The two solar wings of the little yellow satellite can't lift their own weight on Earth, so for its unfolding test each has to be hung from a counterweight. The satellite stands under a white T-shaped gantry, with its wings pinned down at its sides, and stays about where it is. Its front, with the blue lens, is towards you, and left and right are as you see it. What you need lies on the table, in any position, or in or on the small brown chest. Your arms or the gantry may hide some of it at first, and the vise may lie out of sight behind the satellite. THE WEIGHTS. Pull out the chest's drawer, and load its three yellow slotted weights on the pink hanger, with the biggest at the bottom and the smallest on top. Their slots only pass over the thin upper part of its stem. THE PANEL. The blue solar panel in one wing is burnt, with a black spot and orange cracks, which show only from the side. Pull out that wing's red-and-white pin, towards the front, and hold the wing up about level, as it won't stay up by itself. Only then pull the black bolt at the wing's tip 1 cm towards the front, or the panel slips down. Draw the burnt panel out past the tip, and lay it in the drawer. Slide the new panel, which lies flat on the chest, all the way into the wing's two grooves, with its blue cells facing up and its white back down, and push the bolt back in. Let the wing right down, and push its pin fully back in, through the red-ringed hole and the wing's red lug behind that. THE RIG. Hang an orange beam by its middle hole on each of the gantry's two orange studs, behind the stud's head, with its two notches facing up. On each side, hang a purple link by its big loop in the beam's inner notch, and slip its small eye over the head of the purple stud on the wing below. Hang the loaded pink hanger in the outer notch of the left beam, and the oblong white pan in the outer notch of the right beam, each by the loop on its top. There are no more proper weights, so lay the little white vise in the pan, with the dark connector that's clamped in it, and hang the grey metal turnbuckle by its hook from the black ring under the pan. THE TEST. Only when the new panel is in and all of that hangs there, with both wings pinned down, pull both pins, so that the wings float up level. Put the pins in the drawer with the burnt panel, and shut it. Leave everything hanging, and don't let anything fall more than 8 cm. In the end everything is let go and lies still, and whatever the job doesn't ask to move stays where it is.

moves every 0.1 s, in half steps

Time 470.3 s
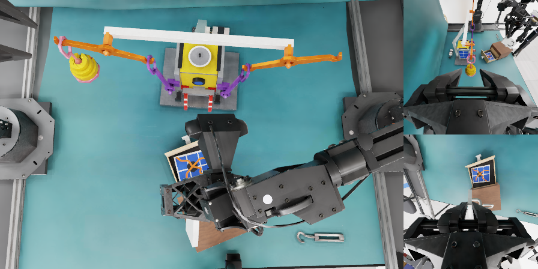C579 R499642251471595508595528512009 L428619311586551496497498400049

R562484521535468497492
R562486521535470495492
R561488520535468495492
R561492523536468493492
R558492523536468493492
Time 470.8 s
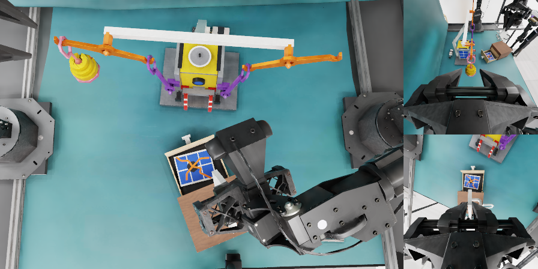C579 R512638253470593523589518542009 L428619311586551496497498400049

R558492523536470493492
R558492523536470493492
R557494525536470493492
R557494525536468493492
R554496525537468491492
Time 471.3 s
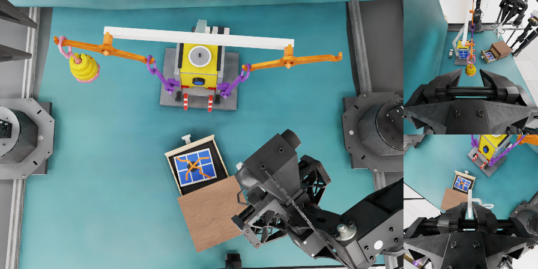C579 R524635256467587537576501566009 L428619311586551496497498400049

R553496527537470491492
R553496527537470491492
R553498527537470491492
R550496527537470491492
R550496527537470491492
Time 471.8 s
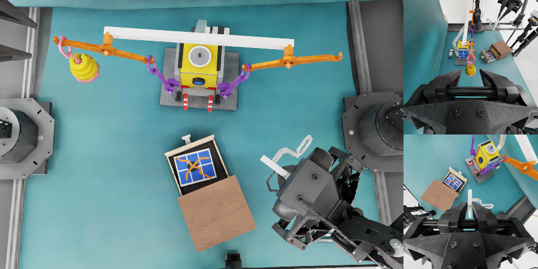C579 R536632259462579548556479580009 L428619311586551496497498400049

R549498529537470491492
R547498527539470493492
R544498528539470493492
R543496529540470491492
R543498529540470491492
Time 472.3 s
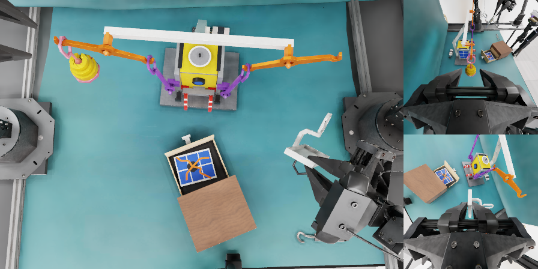C579 R545630263455570555536458583009 L428619311586551496497498400049

R542498531539472493492
R540498530541472494492
R538498530541472494492
R538498530541472494492
R535498530541472494492
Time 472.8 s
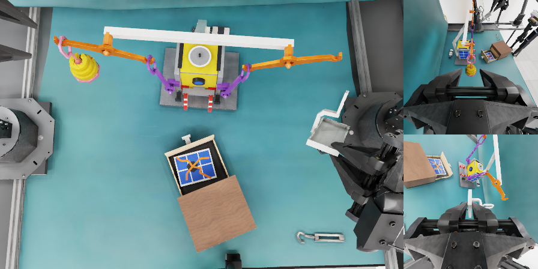C579 R556628268444558560511434574009 L428619311586551496497498400049

R534500532542472495492
R532498531542470495492
R531500532544472496492
R526500531544472496492
R525500533544474499492
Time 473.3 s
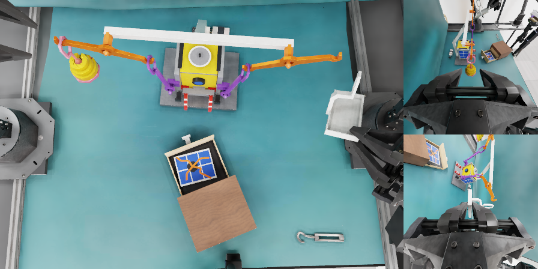C579 R564627275433545559491417554009 L428619311586551496497498400049

R524498531544474499492
R521500532544474499492
R519502533544474502492
R515502535544474502492
R514502534546474503492
